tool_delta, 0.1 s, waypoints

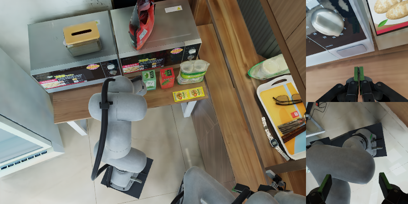R 366 1142 0, -32 94 15, 76 35 -55, 86. L -219 1527 658, -36 57 74, 92 34 19, 0. Camera 1589, 0 94 34, 100 0 0

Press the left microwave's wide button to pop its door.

R500500500499500500500 L507497525501500500501
